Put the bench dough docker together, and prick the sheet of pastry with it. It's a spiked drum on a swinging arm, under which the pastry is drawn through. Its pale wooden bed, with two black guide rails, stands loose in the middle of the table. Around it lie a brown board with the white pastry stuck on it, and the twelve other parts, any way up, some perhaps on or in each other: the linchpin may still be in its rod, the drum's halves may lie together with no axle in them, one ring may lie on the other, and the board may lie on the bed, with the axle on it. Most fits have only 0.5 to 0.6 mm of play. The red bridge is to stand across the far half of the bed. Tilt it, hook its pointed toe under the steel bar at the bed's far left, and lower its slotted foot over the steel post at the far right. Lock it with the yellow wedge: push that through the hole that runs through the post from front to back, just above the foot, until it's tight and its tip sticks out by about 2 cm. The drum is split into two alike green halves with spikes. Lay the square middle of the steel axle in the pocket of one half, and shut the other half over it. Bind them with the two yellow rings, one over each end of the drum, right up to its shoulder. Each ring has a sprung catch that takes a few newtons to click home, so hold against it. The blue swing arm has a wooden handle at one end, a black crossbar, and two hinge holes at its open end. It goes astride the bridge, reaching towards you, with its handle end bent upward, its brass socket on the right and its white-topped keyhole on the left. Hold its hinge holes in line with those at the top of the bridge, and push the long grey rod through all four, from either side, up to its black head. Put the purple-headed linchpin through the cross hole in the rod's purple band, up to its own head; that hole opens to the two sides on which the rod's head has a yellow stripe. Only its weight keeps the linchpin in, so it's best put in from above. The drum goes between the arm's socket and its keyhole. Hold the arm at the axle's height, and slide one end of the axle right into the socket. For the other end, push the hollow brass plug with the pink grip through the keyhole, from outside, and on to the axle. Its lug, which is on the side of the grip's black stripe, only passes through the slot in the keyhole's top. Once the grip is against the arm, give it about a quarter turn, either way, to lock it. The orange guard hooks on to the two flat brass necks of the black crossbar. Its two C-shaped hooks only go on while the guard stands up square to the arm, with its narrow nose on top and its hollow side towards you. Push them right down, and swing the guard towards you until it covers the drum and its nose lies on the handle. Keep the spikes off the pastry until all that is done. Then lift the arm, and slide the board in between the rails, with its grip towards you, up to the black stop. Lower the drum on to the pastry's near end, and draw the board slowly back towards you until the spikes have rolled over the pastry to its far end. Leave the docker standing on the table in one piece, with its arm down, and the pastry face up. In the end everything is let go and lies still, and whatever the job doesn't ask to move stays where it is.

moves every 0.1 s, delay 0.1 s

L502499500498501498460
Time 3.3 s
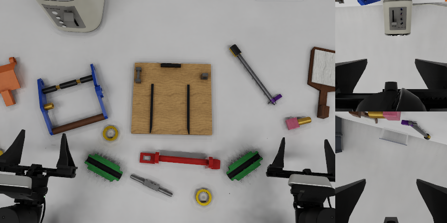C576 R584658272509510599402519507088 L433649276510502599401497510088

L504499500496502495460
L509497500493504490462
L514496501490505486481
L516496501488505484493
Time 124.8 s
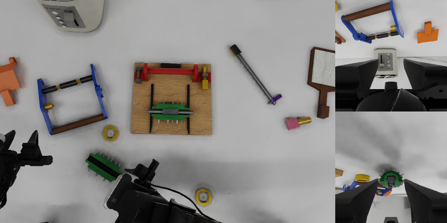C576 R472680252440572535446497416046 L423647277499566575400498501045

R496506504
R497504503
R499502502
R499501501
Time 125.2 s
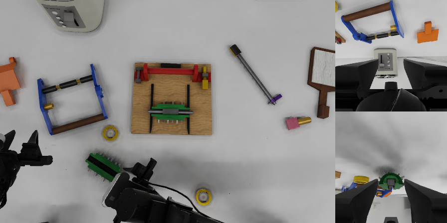C576 R471681253440572535446496416046 L423647277499566575400498501045

R500502501
R500502502
R500502502
R500502501
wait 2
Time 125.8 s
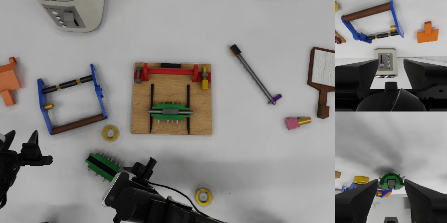C576 R471682253440572535447497416046 L423647277499566575400498501045

hold
R500500500501500500460
R500500500501500500460
R501500501500500500469
R501500501500500500474
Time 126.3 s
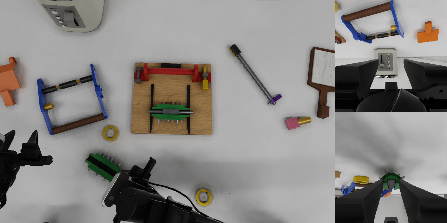C576 R471681253440572535447497415027 L423647277499566575400498501045

R501501500500500500474
R501500500500500500474
hold
hold
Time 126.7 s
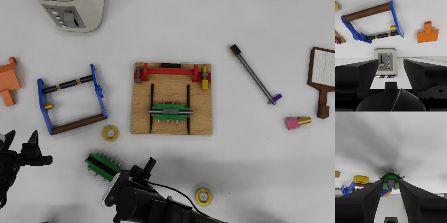C576 R471682253440571535447497415027 L423647277499566575400498501045

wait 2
R501496500 L503499505501503501500
R500491500 L505499509503505502500
R499481500 L510496518506511504500
R497472501 L513495525509515505500
R498473504497502505490 L515494527511518506500
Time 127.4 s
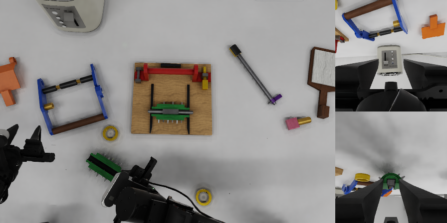C576 R471678253441572535447498415027 L426647281504563578401495509045

R500479507494504508490 L516492526512518507500
R502485511490507512490 L517491523513518507500
R502487513488508515490 L517492522513517507500
R501487515487508516490 L517492520514517508500
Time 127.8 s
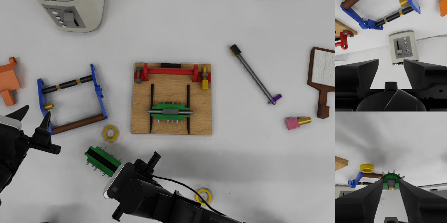C576 R473672257436569533442486419027 L431645289518552583405486529045

R500485515487508517490 L516492518514517508500
R502483514487508518490 L517492515514517509500
R503483514487507518490 L517492514514516509500
R504481514487506519490 L516493512515515509500
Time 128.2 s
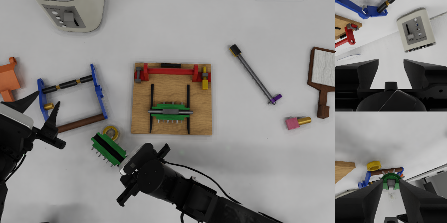C576 R476669263428562530439462431027 L437643295531541586415471544045

R505480513488506519490 L516493510515515509500
R506479513488506519490 L517493507515515509500
R508478513488505519490 L517494506515515509500
R510477513487504519490 L516495504515514509500
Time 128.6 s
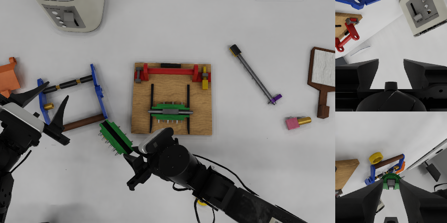C576 R480665268419551529443439445027 L443641298543529585428454552045

R511476512488504519490 L516495503516514509500
R514475510488503519490 L516495501516513510500
R516475509488502519490 L516496499516513510500
R518474507488501519490 L515497497516513509500
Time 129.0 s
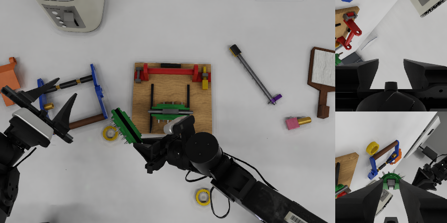C576 R486659273411537527455420460027 L448640299555518582443437553045

R520474506488501520490 L515498496516512509500
R523473504488500520490 L514498495516512509500
R526472502489499520490 L514498494517512509500
R529472497489497519490 L513500492516511509500
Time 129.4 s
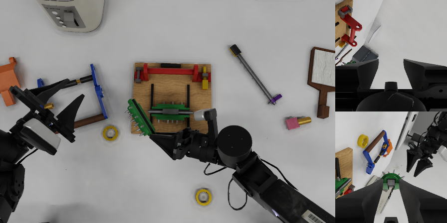C576 R496652276406520526474406477027 L453639298566509575458422546045

R530474494490495518490 L512500491516510509500
R520480494494495512490 L509500493511507506500
R512483493495495510490 L509501493511507506500
R510485492495495510490 L510503491513508507500
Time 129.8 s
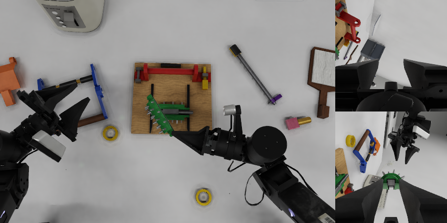C576 R506646275403505522492401489027 L457639295573502568471411535045

R495488496497497507490 L512504488516510509500
R480490501499498504490 L512504486516510509500
R478493503 L511504485517510508500
R484494504 L511505485517510508500
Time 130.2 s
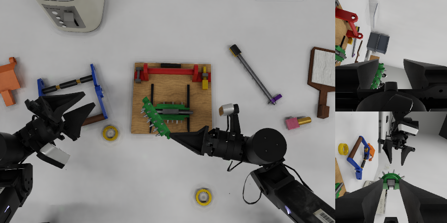C576 R503644274402500519499400494027 L460640291581498559483403519045

R491494503 L510505484517509508500
R496494502 L510505483517509508500
R498494501503500502490 L513506488514508507500
R499494500 L516505492512506506500
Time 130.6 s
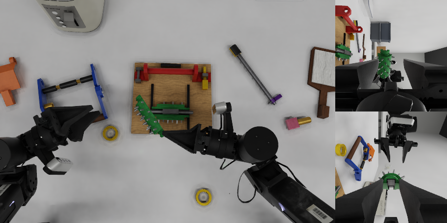C576 R500644275402500519499400495027 L464641285588494547494400498045

R499494500 L516504499507503503500
R499496500 L515502505
R499497500 L512501508
L509503507
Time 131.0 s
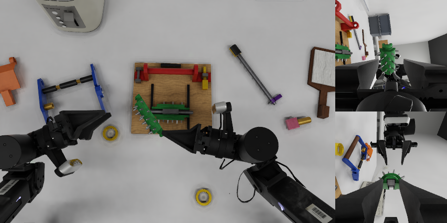C576 R500643275402499519500400493027 L470641285591493541498401488045

L507505506497498500500
L504504504
L504504504
L506504504
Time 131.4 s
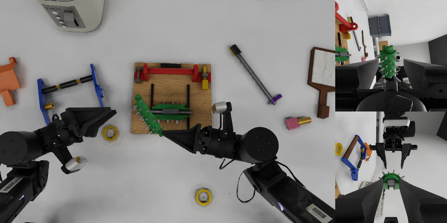C576 R500643275402498519500400492027 L472641286591493542498401488045

L507504505
L505504505
L502505504
L501505502
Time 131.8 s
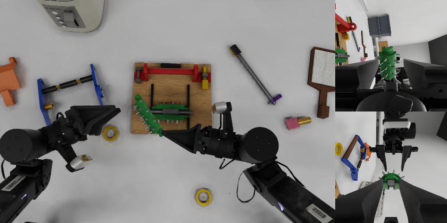C576 R500643275402498519500400492027 L475641287591493542498401488045

L500505502
L500505502
L500504502
L500504501
L500504501
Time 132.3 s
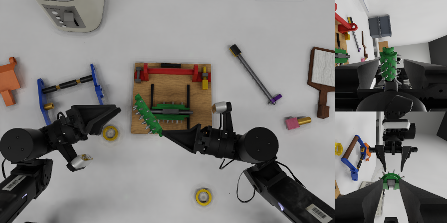C576 R500643275402498519500400492027 L475641287590493542498401489045

L500503500
hold
hold
hold
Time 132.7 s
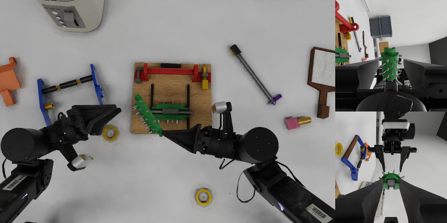C576 R500643275402498519500400492027 L475642287590494543498401490045

hold
L505499503
L510499505500501500500
L513499508
L514499509
L509499506
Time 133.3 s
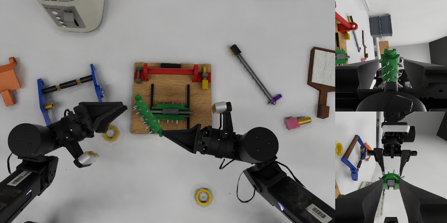C576 R500643275402498519500400492027 L479642289591494542498401490045

L508499505
L509499505501501500500
L508499506
L506499505
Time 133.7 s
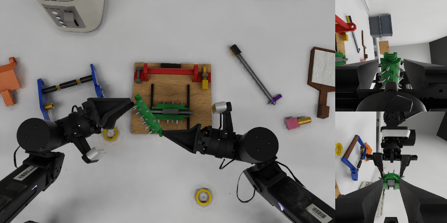C576 R500643275402498519500400492027 L482642291591494541498401490045

L506498504
L507498504
L507499504
L505500503
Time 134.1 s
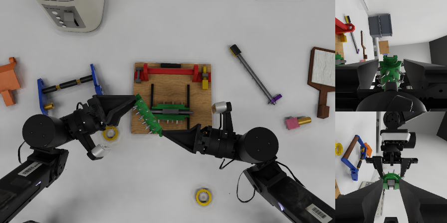C576 R500643275402498519500400492027 L485642292591494541498401489045

L503499502
L501499502
hold
hold
